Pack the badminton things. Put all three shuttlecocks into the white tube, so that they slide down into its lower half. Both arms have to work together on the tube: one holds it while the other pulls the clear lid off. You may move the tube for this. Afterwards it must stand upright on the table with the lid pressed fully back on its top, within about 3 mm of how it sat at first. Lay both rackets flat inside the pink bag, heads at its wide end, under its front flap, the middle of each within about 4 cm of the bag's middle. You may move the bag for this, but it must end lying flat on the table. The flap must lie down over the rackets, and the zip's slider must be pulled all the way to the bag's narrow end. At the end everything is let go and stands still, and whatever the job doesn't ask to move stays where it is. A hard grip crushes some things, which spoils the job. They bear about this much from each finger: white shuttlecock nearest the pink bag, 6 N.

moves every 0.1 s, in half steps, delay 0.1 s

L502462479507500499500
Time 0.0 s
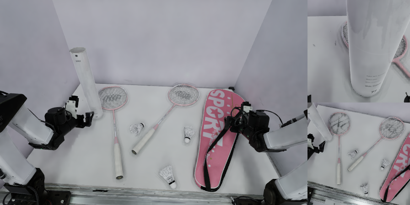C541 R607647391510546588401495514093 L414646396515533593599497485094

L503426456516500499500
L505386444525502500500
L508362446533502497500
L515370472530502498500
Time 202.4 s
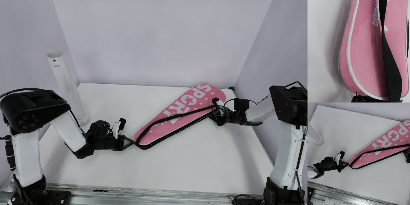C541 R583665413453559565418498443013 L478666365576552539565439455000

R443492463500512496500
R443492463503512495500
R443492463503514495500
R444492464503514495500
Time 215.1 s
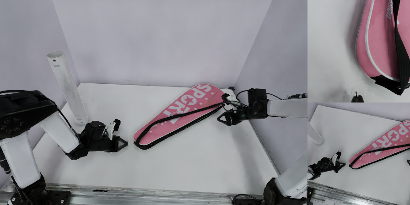C541 R594650399462573557415496448065 L473666364572556542570441459000

R555540635535494512500 L526498507503504490500
R552544629531494510500 L514500499501504494500
R525544602525494509500 L507504490
R504542579521494507500 L505506487
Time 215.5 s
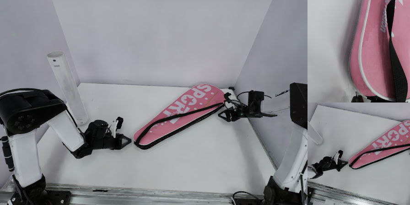C541 R603659415460566564414498448065 L475665366573553543568440458000

R481528553516494504500 L505506487
R474516545513496505500 L503508486
R468502539512496504500 L502508488
R464496538509496505500 L498508490
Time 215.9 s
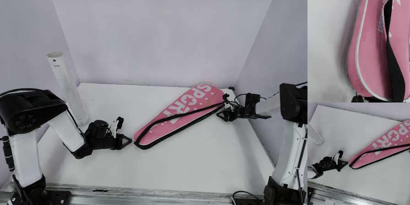C541 R603665423459562567415500448065 L476665366574552543567439457000

R471496525506496506500 L498506492
R480500517 L497504494
R486504509 L496504495
R487506507 L494506494
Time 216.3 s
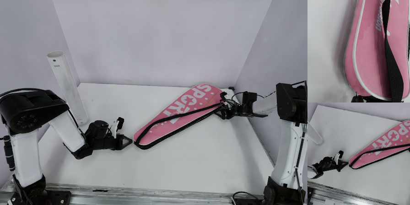C541 R601664425458561568415501447065 L477665366575551542566439456000

R487506507 L496506495
R487506507 L497504496
R487504507
R488498505
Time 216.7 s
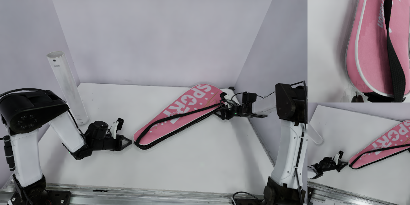C541 R601665426458560568415500447065 L476666365575552541566439457000

R489494503
R495494502
hold
hold
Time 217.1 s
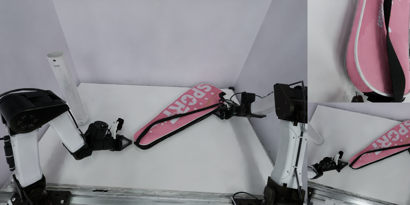C541 R600665426456559568416500446065 L476666365575552541566439457000

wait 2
R499500502
R498500504
R496498507
R495500509
R495504504498502499490
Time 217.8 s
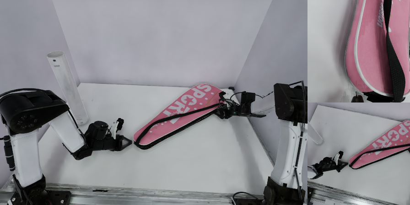C541 R599663428456558568416500446065 L476666365575552541566439457000

R497508501496502498490
R499510497496502498480
R502510496496502498486
R504510497496502498479
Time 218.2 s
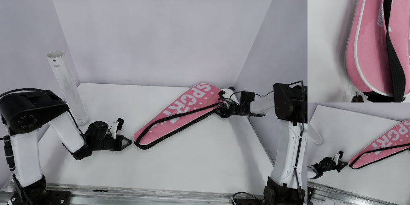C541 R599663428456558568416500446047 L476666365575552541566439457000

R504510497496502498487
R504508497496502498491
R504506497
R504506497
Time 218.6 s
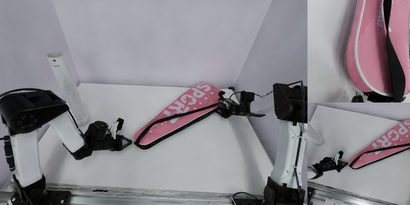C541 R599664428456558568416500446030 L476666365575552541566439457000

R504504497
R504504497
R503504499
hold
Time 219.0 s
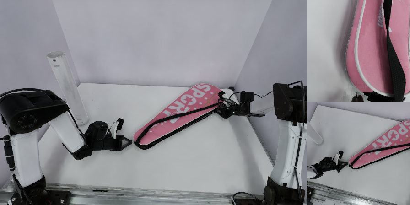C541 R599664428457559568416500446030 L476666365575552541567439457000

hold
R500500500500500500495
R500500500500500500495
R500500500500500500495
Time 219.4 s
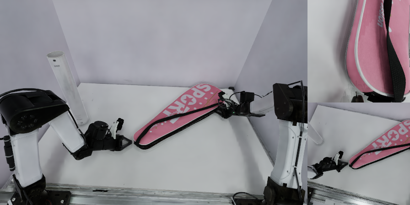C541 R599664427457560568416500446026 L476666365575552541567439457000

R500500500500500500495
R500498500500500500495
R500498500500500500495
R500500500500500500495
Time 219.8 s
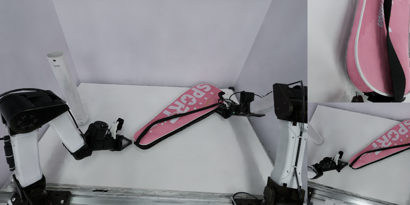C541 R599665427457560568416500446020 L476666365575552541567439457000

R502498501500500500495
R502498501502500501495
R500498500503500499495
R501498503503498499508
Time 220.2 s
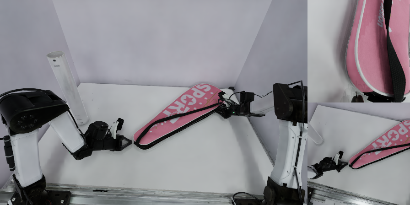C541 R599665427457560567415498447019 L476666365575552541567439457000

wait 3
R495498497
R486498493
R481498490
R473498486
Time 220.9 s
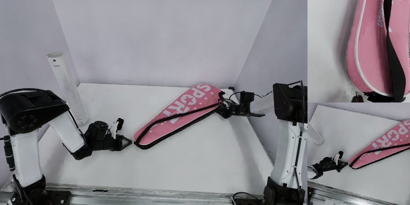C541 R599665427457560567415498447019 L476666365575552541567439457000

R468498483
R462500478
R456500468
R449500459
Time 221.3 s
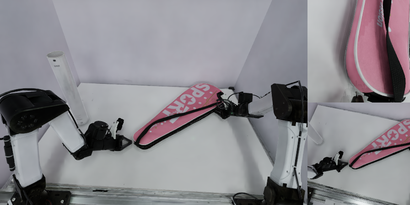C541 R596665427456558569416501446019 L476666365575552541567439457000

R445498455
R440494455
R440494455494502503500
R441494453495502504500
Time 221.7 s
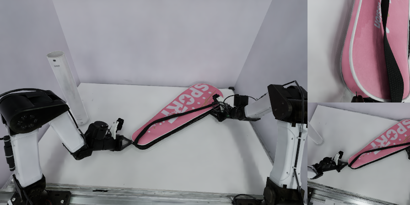C541 R589665422458559569416503445017 L476666365575552541567439457000

R438494451495502504500
R436494450494502506500
R429494446494502506500
R424494442494502506500
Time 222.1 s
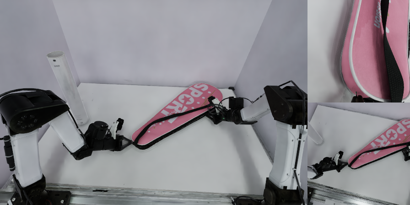C541 R581665417458559569416504445017 L476666365575552541567439457000

R420492437494502506500
R418494436494502506500
R420492437494502506500
R422492438494502506508
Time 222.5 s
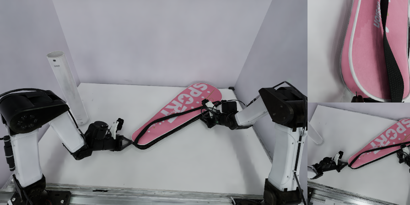C541 R571665411458560569416504445017 L476666365575552541567439457000

R422492438496502507500
R424492439496502507500
R424492439496504507500
R425492437496504507500
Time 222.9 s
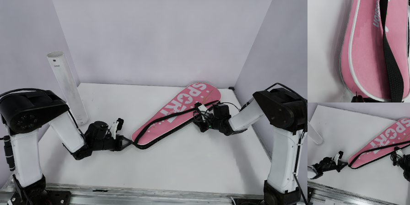C541 R560665404458560568417505445016 L476666365575552541567439457000

R426492438496504507500
R426492438495504509500
R426492438495502509500
R426492438495502509500
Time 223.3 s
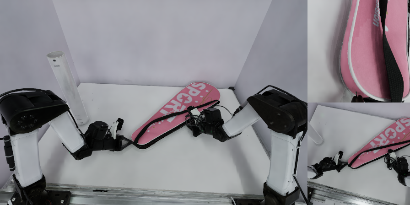C541 R550666397459560569416505446016 L476666365574552542567439457000

R423492436496500507500
R422490438496500507508
R422490438496500507500
R422490438495500509500 L503496499
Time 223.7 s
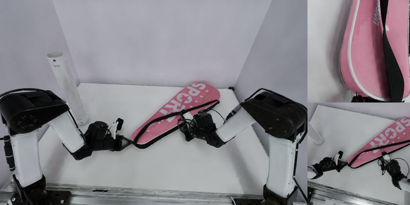C541 R538666389460560569416506446015 L476666365574553542568440458000

R422490438497500510500 L504496497
R424490442497502510500 L503496499
R428490448498504508500 L503496499
R441492462497512505500
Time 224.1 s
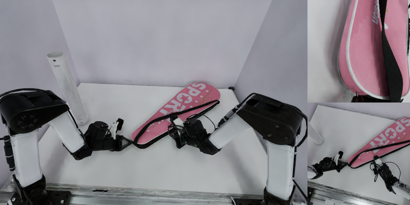C541 R524665378453560565420503440014 L476666364575553541567439457000

R447494467498516504500 L500498504
R451502465496516503500 L500498504
R453506461496516500500 L500498504
R454508462496516500500 L500498504
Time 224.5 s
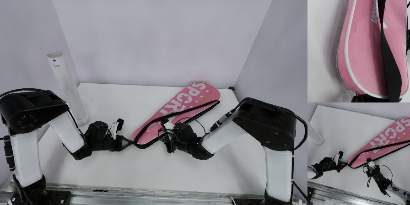C541 R514664373452558566420502440014 L476666364575553541566439457000

R453504464498516499500 L500498504
R453504464498516499500 L500498504
R458506464498514499500 L500498504
R461506468496514498500 L500498504
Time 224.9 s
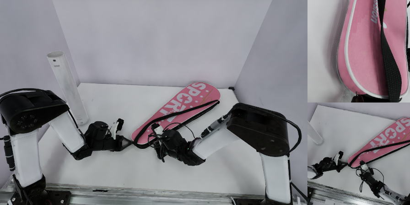C541 R502664365452558566420502440014 L476666364575553541566439457000

R471506473496516498500 L500498504
R477506479498516499500 L500498504
R483506482498514499500 L500498504
R484506483498514499500
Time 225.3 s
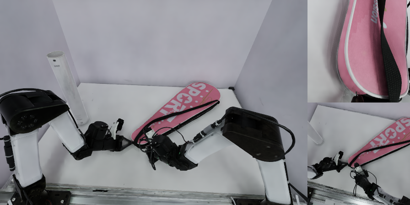C541 R495664360453559566420502441014 L476666364575553541566439457000

R483504482498514499500
R478502482498512499500
R490502488499512497500
R503504495499512497500
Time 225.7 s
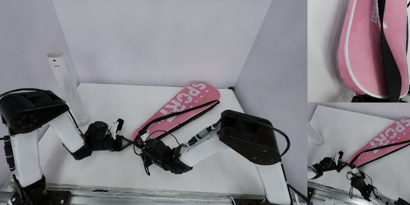C541 R489664356453559566419501441014 L476666364575553541566439457000

R514506503499512497500
R518504505501512498500
R513504505500512500500
R513502505500512500500
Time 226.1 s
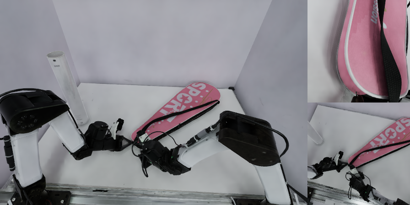C541 R490664356454559566418502442014 L476666364575552541566439457000

R512504504500510500500
R508502502
R504502500
hold
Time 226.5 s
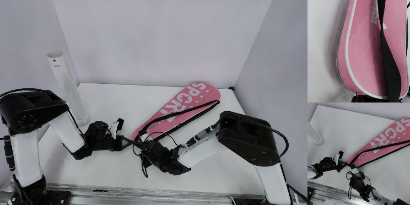C541 R491664357457559568416502446014 L476666365575552541566439457000

hold
hold
hold
R501502498499498497514
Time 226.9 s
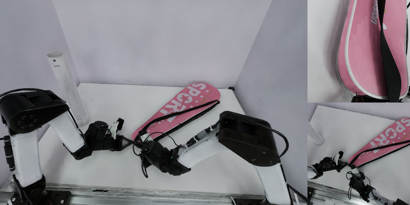C541 R491664357457559569416502446014 L476666365575552541566439457000

hold
R499502497501498498496
R498500499500498500487
R498498499500498500491
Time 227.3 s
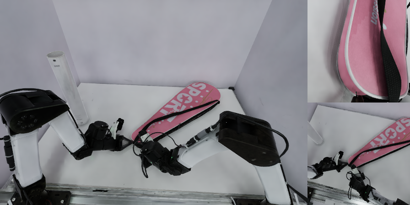C541 R492664357458560568416502446016 L476666365575552541566439457000

hold
hold
hold
R498498499500498500514
R498498499500498500514
